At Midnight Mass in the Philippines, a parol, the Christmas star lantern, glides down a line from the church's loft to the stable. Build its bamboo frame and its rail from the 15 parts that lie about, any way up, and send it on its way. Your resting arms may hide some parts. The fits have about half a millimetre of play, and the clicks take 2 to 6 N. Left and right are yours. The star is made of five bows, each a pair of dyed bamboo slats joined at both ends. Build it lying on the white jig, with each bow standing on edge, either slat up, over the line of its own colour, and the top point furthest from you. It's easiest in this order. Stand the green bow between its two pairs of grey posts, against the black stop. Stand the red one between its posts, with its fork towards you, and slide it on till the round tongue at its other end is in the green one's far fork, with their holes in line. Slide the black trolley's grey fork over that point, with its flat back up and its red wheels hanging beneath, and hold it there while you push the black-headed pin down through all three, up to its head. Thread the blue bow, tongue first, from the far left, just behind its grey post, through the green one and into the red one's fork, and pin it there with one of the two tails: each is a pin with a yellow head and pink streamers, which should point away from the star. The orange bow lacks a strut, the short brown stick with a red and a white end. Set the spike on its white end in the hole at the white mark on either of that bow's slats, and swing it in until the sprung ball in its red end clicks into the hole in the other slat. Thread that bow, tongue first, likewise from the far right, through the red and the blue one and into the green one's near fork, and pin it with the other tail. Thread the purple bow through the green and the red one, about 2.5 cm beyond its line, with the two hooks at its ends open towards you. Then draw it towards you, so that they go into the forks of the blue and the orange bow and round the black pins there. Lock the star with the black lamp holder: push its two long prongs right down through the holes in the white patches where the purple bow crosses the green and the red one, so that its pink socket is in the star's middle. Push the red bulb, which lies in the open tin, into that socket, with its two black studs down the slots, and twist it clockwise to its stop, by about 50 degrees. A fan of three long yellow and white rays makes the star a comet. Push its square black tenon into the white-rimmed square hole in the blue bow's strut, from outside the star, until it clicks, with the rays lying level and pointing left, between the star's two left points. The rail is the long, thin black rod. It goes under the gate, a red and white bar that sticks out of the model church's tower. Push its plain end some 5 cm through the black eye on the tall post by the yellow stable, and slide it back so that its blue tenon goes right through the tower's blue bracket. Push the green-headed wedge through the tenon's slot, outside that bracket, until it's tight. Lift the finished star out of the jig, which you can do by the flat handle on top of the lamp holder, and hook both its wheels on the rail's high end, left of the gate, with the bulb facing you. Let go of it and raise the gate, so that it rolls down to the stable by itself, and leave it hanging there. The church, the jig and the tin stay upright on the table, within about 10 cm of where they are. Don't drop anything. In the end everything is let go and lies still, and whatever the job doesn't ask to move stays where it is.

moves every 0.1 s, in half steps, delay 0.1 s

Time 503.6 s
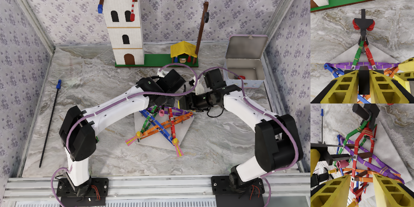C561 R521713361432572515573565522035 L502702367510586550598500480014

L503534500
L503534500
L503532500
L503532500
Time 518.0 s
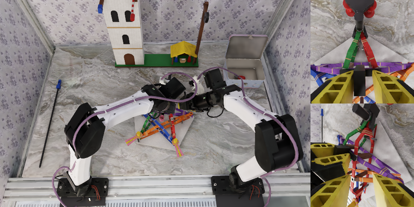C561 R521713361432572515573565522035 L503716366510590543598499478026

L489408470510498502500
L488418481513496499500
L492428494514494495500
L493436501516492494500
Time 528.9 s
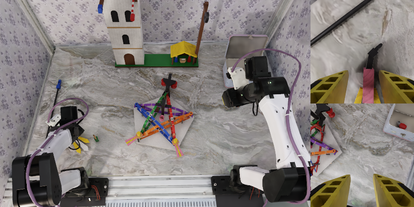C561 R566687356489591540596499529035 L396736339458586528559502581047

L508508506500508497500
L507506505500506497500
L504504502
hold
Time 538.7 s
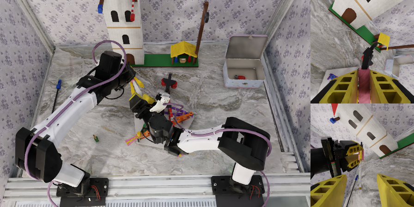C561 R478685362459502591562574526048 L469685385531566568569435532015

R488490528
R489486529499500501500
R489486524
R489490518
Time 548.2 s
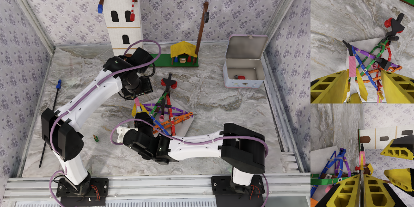C561 R479700349479531593500405532003 L478693366510596528596483523053

R509476492511496462498 L479510471488502514500
R509476495510500472498 L481508474490500512500
R509476498508502482498 L481508474490500512500
R507476499506504486498 L481508474490500512500
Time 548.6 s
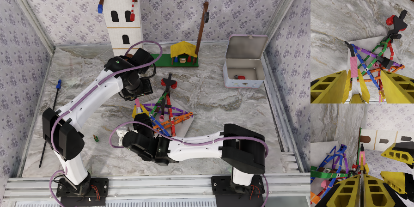C561 R480700348481532593488405530003 L478693366509596527596485522053

R506476500505504490498 L484506477491500511500
R504476499505504493498 L488504481493500510500
R504480499506502495498 L492504488494500505500
R504488499 L495504494
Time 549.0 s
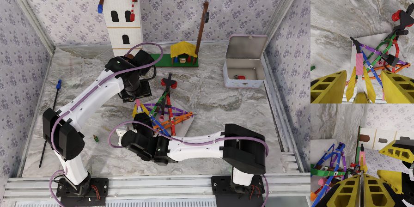C561 R480698348482530594485405528003 L476693363504597523597490522053

R504496502 L497502500
L499502501
hold
hold
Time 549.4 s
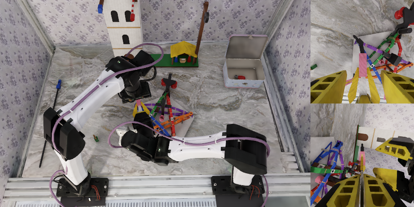C561 R480697348483529594484405527003 L476694362504597522597491522053

hold
L502516511504498496500
L505528517506498495500
L505534517505500493500
L508532520507500493500
L509526522509500492500
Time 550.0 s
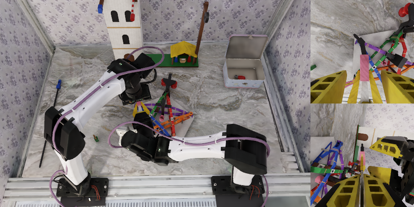C561 R480697348483529594483405527003 L476698362503598521597492522053

L506526521507500493500
L503518519507500493500
L502516517506500495500
L501518513504500496500
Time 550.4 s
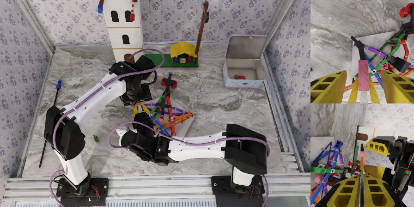C561 R480697348483529594483405527003 L476701364503597522597492522053

L500520511
L498522510502498496500
L498520510
L501514510
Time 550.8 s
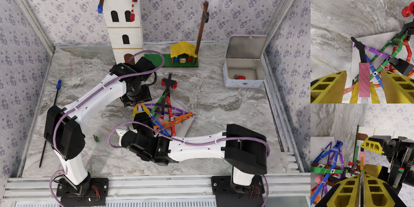C561 R480697348483529594483405527003 L476703364503598522597492523053

L502512509
L502510509
L502510509
L501510507
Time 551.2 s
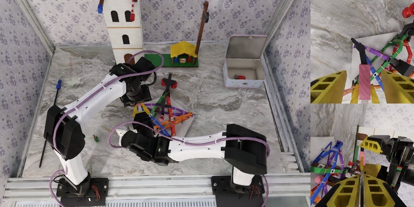C561 R480697348483529594484405527003 L476704364503597522597492523053

L503506506
L504500504
L504498502
L503498500
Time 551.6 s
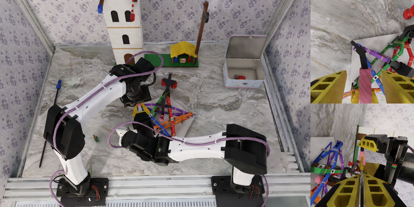C561 R480697348483529594484405527003 L476705365504597523597490523053

L503498497
L500496497
L500496497
L500496497
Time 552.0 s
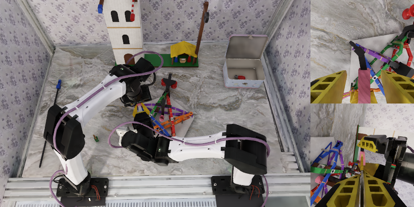C561 R480697348483529594484405527003 L476705365505597523597490523053

L499496499
L499496499
L499496499
L499496499501500501460
L499496499501500501460
L499496499500500500464
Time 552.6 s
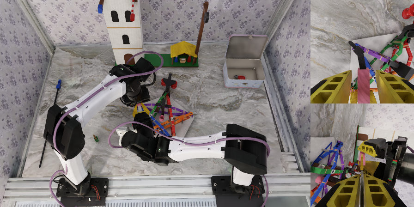C561 R480697348483529594484405527003 L476705365505597523597490523026

L499496499501500501475
L499496499501500501475
L499496499501500501475
hold
L497496500
L497496500
L497496500
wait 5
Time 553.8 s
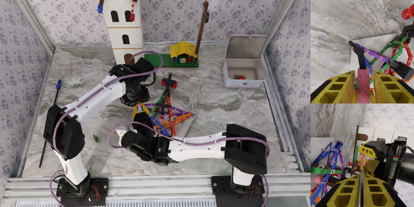C561 R480697348482529594484405527003 L476705365505597523597490523026

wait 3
L500500500500500500529
L500502500500500500529
L500502500500500500524
L501506499
L500496494
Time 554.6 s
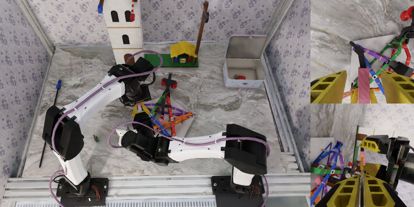C561 R480697348482529594484405527003 L475704365505597525597489523053

L500484492
L500470492
L499458490
L498456486
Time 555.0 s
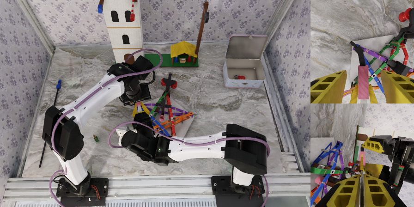C561 R480697348482529594484405527003 L476700366505597525597489523053

L497460481
L497474481
L499490484
L501500486494500503500
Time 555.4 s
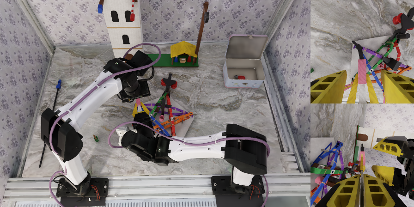C561 R480697348482529594484405527003 L475695365505596526597488523053

L503502489
L503500492
L505500493
L506500495
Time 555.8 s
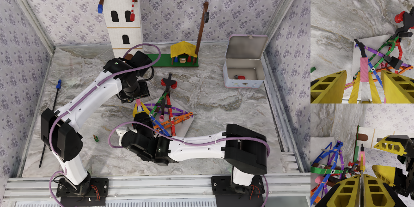C561 R480697348483529594484405527003 L474695364505597525597490523053

L504502496
L503504497
L501506499
L503506500
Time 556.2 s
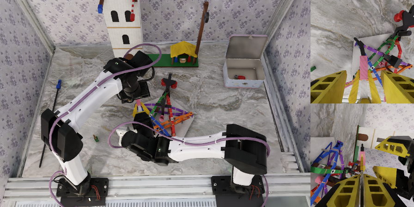C561 R480697348483529594483405527003 L475694363505597524597490523053

L503506500
L503506500
L503506500
L503506500
L501504501
L501504501
L505520509499502499500
L508532512
L509536513500504497500
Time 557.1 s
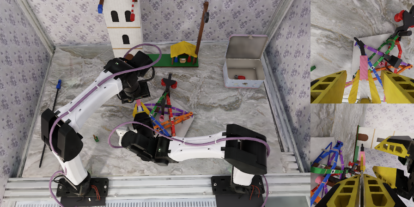C561 R480697348483529594484405527003 L475695363504597524597490523053

L507542513
L508542514
L506538516
L506530516
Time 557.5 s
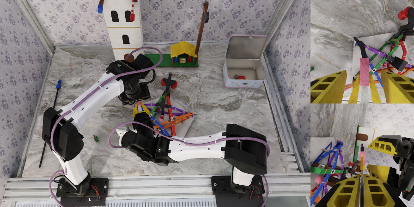C561 R480697348483529594484405527003 L475699363504597523597491523053

L505528514500502497500
L505528512
L501534510
L500536508497502500500
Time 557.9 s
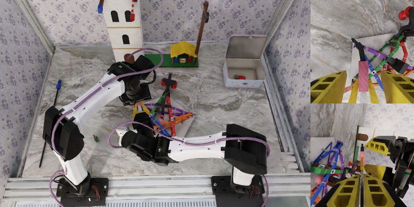C561 R480697348483529594484405527003 L476702364504597523597491523053

L500530508
L502522509
L502518509
L501516507
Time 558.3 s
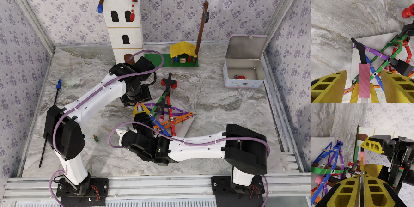C561 R480697348483529594484405527003 L476703364503597522597491523053

L500516508
L501514504
L500510506
L498504504
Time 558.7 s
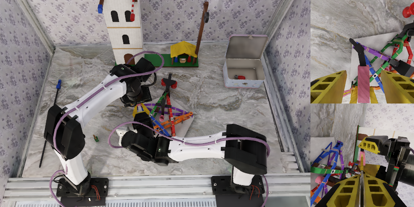C561 R480697348483529594484405527003 L476705364504597522597491523053

hold
hold
hold
hold
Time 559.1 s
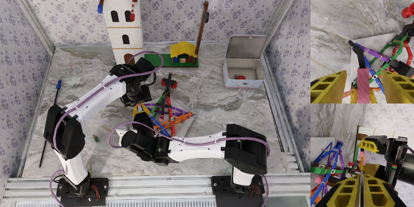C561 R480697348483529594484405527003 L476705365505597523597490522053

L499500499500500500460
L499500499500500500460
L499500499500500500464
L500498500500500500474
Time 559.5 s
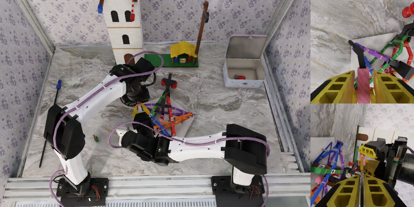C561 R480697348483530594484405527003 L476705365505597522597490522027

L500500500500500500474
L500498500500500500474
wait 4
L500500500500500500528
L500502500500500500528
L501502501500500500524
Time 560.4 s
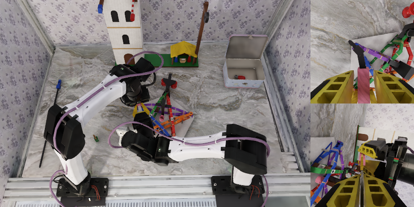C561 R480697348483530594484405527003 L476705365505597522597490522052

hold
L500488497
L499474493
L498462491
L499448490
L498442486
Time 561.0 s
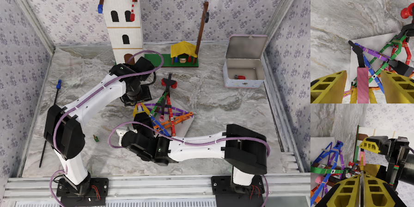C561 R480697348483530594484405527003 L476703365506597523597489522053

L494440481
L492454480
L492466483
L492476483
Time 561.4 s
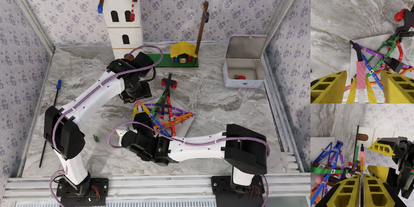C561 R480697348483530594484405527003 L476698365505597523597490522053

L493476487
L496476490
L498476491
L499478493
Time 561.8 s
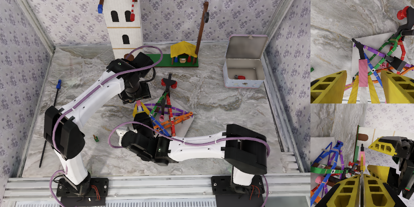C561 R480697348483530594484405527003 L475698364505597522597491522053

L497482494
L499486496
L500490497
L501494499
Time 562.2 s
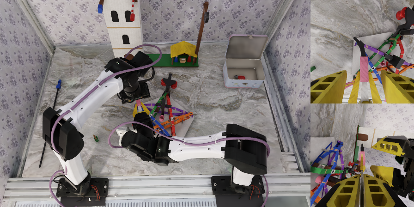C561 R480697348483530594484405527003 L475696363505597522597490522053

hold
hold
hold
L507516507503498500500
L509528513504500499500
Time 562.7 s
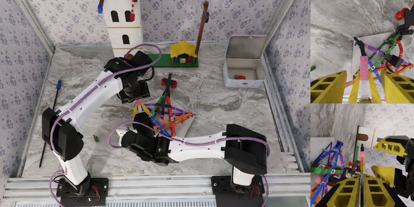C561 R480697348483530594484405527003 L475695363505597523597490522053

L508532514
L505540514
L508538517
L506536519
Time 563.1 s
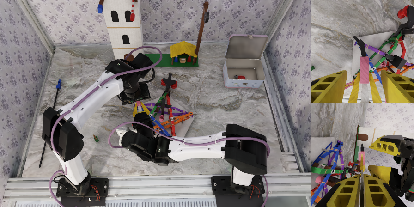C561 R480697348483530594484405527003 L475699363505597522597490523053

L505530517
L504530516
L502532514
L501536513501500501500
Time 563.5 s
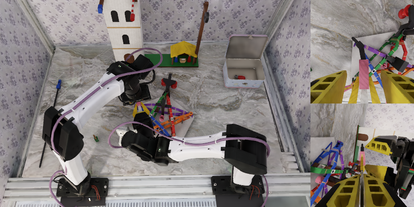C561 R480697348483530594484405527003 L476701363505597522597490522053

L499536514
L501530513
L501528513
L501524513
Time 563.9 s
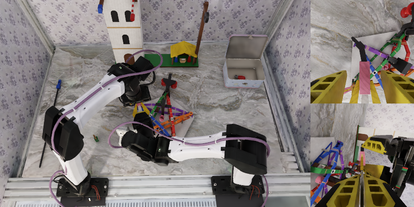C561 R480697348483530594484405527003 L475702363505597522597490522053

L500522511
L500522511
L500522511
L500518511
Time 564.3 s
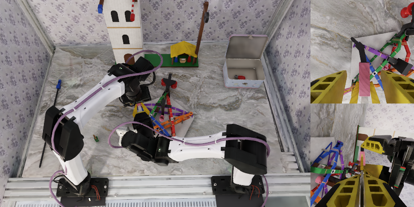C561 R480697348483530594484405527003 L476703364505597523597490522053

L498514510
L498512507
L498510504
L497508503
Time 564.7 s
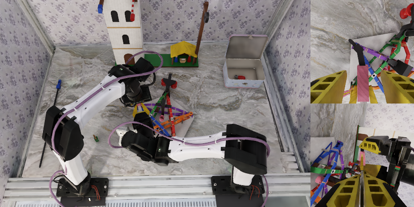C561 R480697348483530594484405527003 L476704365506597524597489522053

L499508501
L497506500
L497504500
hold
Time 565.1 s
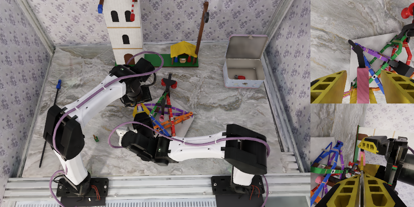C561 R480697348483530594484405527003 L476705365505597523597490522053

hold
L499500499499500501460
L499500499499500501460
L499500499499500501465
